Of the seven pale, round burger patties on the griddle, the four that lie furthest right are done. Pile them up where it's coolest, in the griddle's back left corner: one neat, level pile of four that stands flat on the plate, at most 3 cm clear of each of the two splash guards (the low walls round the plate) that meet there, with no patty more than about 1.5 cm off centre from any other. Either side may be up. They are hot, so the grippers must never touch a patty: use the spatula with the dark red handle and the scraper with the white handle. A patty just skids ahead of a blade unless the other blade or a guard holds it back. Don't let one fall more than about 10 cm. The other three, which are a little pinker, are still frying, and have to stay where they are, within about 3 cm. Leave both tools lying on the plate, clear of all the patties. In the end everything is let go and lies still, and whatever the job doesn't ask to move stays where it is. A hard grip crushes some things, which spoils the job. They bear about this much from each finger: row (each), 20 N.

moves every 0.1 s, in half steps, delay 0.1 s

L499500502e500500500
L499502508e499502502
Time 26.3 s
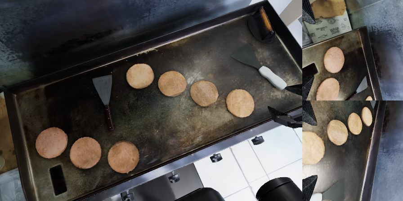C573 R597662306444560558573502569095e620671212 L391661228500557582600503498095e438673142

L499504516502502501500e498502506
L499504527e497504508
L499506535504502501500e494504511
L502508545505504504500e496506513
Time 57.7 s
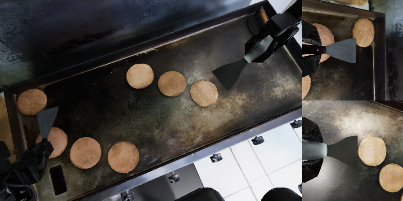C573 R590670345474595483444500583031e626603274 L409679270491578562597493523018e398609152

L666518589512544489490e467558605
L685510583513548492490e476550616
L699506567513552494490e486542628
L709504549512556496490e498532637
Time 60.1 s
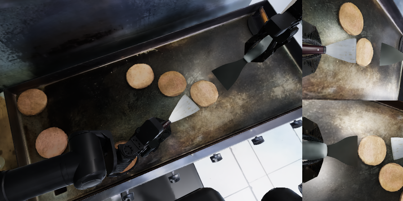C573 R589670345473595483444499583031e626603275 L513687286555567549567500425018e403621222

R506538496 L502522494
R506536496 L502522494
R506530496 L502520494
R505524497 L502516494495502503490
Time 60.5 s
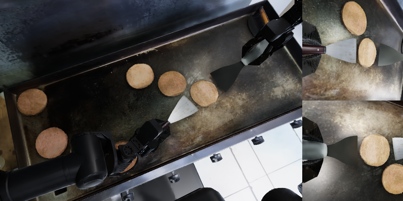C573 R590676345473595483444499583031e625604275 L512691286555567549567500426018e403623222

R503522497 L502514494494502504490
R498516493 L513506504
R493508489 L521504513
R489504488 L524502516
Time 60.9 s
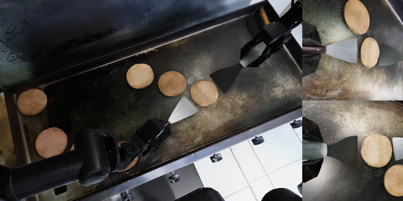C573 R589679345473595483444499583031e625605275 L513693286554569548567500425019e405623225

R489504490 L524500516
R489504490 L524500516
R489504490 L526500517
R487504489 L526498517
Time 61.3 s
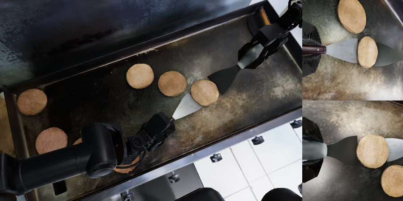C573 R587679343474595483444499583031e627605274 L518693290554570548566500425019e409623230

R491504490 L521498511
R491502490 L521498513497500501490
R489502490 L524500516
R487504489 L525498519
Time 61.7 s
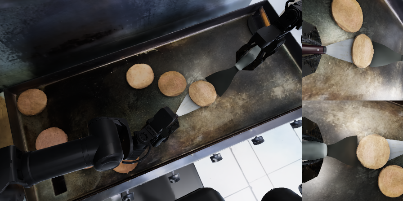C573 R584679341474595483444499583031e627605273 L521693294553570547567499426019e412623234

R489504488 L524498516
R489504488 L526498517
R487504489e501492496 L526498517
R487504489e501492496 L525498519
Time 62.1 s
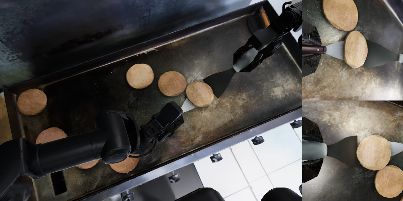C573 R582679340473595483444499583031e628605272 L526693298553571547567500426019e417623238

R492500491 L519498513
R502484501 L510486501508500490490
R515470507 L504472495516500482490
R522434516 L499456489518502479490
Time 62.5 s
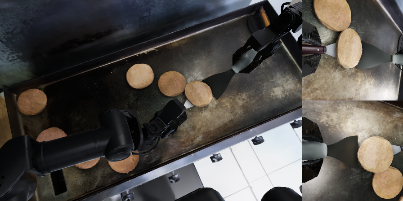C573 R582678339474595482444500583031e628603272 L528691301556566551567501426019e417624238

R523406518 L502440488516502478490
R511436518 L502460494509500486490
R501480511 L503484497
L504498495
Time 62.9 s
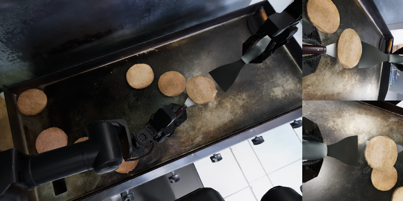C573 R585665341473595483444499583031e628601272 L528683300562555556567500426019e411627232

L503496497
L505496497
L504496499
L503498499
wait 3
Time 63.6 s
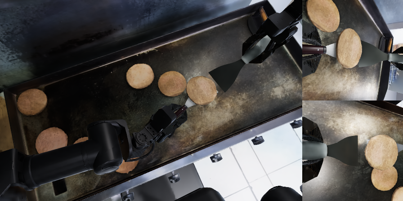C573 R585665341473595483444499583031e628601272 L528683299563554556567500425019e411628231

hold
L494498504500498500490e497502497
L474498514497492495490e487508483
L440498526495482490490e471516461
L408500537494472487490e460522438
L378502542492464485490e451524418
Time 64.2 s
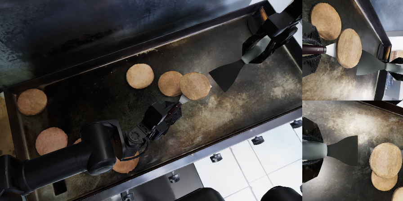C573 R585665341473595483444499583031e628601272 L520682303561552560573495431019e407629225

L348508540493458483490e449522401
L317516531492454485490e449516382
L293526515494452487490e455506369
L275528498494450492490e464494361
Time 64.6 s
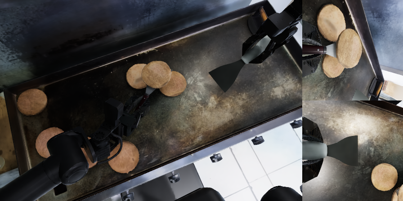C573 R585665341473595483444499583031e628601272 L487683311546549574588483456019e397633205

L264532476492448497490e476480359
L262524454493450502490e485464362
L267518433496454507490e498448368
L280508420494456513490e507436380
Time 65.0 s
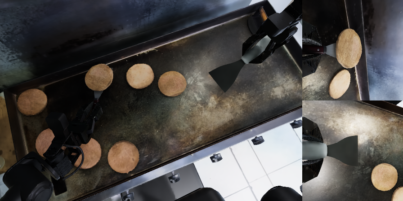C573 R585665341473595483444499583031e628601272 L433687303514551585598482495019e393626174

L302500412493462515490e515432398
L328486415497468516490e520430414
L356480420496474518490e522430434
L391484430492482516490e522438453
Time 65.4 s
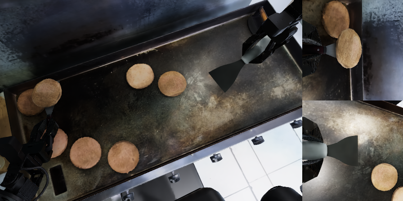C573 R585665341473595483444499583031e628601272 L400685288490553584598492517019e395615157

L423486447494486511490e517454468
L456488468498492506490e510472482
L484496486e504488493
L497500497
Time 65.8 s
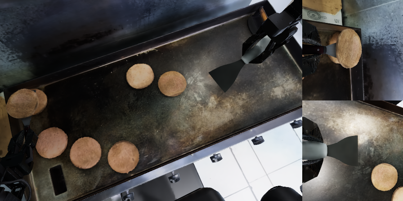C573 R585665341473595483444499583031e628601272 L386683279479554581597499525019e398606151

hold
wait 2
L499498510489494496490
L497496520475490492490
L499480527487494496490
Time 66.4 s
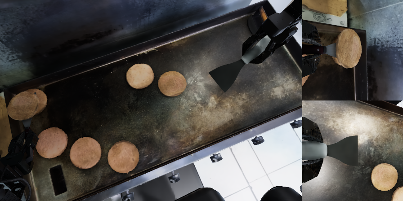C573 R585665341473595483444499583031e628601272 L386685279478562576596499528019e398607153

L496476530489494496490
L496492524477490492490
L499482529487494496490
L496478530487494496490
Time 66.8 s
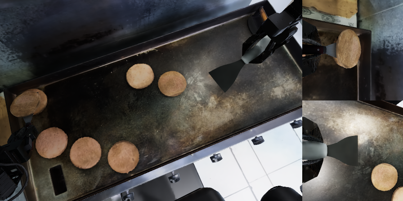C573 R585665341473595483444499583031e628601272 L386682284477572565594499534019e394615163

L496488526477490492490
L501482530487494494490
L494466530486498491490
L488460523472498489490
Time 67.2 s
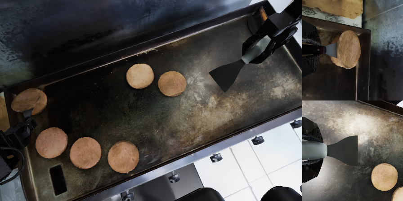C573 R585665341473595483444499583031e628601272 L386681287478582553592500538019e392622175

L496460520482500490490
L504476499494500494490
L506496475492500497490
L508500469492500497490
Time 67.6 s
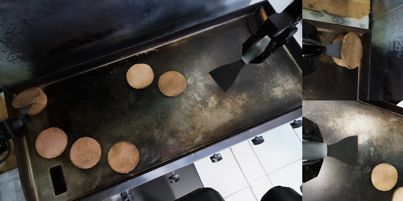C573 R585665341473595483444499583031e628601272 L386675288483589543592499539019e392625187

L510498470492500497490
L507498473494500500490
L509502473
L510504472
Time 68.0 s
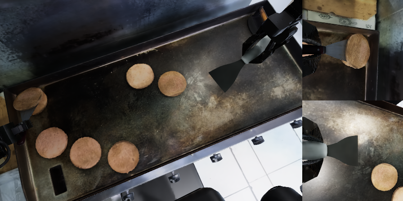C573 R585665341473595483444499583031e628601272 L388675282484590539592499539019e391623184

L511506468
L512506470
L510506470
L512506470
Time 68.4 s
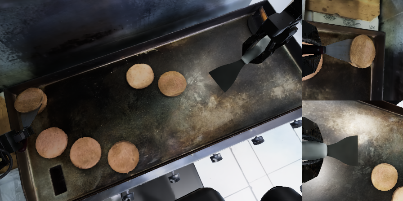C573 R585665341473595483444499583031e628601272 L390676277484591539592500539019e391621178

L509504473
L510506476502502501490
L509508473504500501490
L508510469503500503490
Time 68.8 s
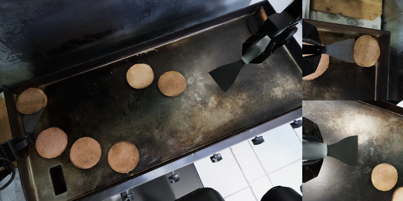C573 R585665341473595483444499583031e628601272 L392676272484590541592499539019e392618171

L510512470503500503490
L508512477
L506512475502500501490
L508512475504502501490
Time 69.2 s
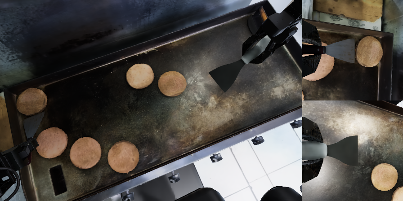C573 R585665341473595483444499583031e628601272 L394677268482588544592499539019e393614163

L506514470503500503490
L509514473
L508512475501500503490
L506510483
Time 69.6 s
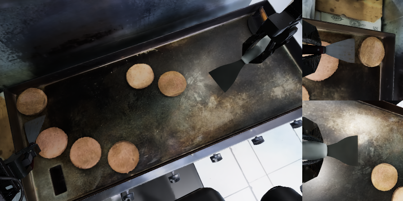C573 R585665341473595483444499583031e628601272 L395679264481586547592499539019e396609155

L513478479515504507490
L518446479528508511490
L511460479516506508490
L504492489
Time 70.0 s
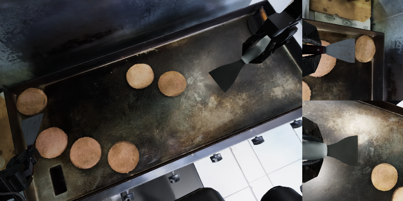C573 R585665341473595483444499583031e628601272 L398672260478578559594500535019e402603145

L501504498
L499504497
L499504497
L501504498
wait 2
